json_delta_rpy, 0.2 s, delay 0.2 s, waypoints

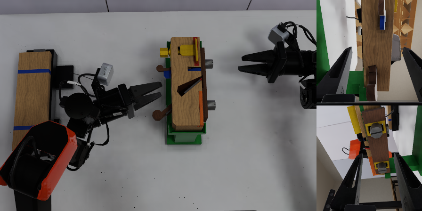R 429 -155 123, 1 100 0, -17 0 -98, 40. L 359 56 133, 36 -93 -1, 0 -1 100, 67. Camera 75 57 913, 30 0 -95, -2 -100 0

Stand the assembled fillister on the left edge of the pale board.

{"right": {"position": {"x": 1.2, "y": -0.1, "z": 0.0}, "rotation": {"roll": 0.3, "pitch": 0.4, "yaw": 0.0}, "grip": 0.42}, "left": {"position": {"x": -1.4, "y": 2.0, "z": 0.9}, "rotation": {"roll": -0.1, "pitch": -0.1, "yaw": -0.1}, "grip": 0.73}}
